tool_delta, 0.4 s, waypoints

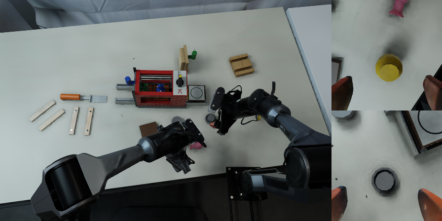R 203 799 265, -33 93 15, 43 1 90, 74. L 40 793 129, 0 100 0, 53 0 -85, 77. Camera 869, 2 94 33, 100 -2 0

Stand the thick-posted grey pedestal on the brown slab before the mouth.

R492497505496502506499 L500499501500500500499
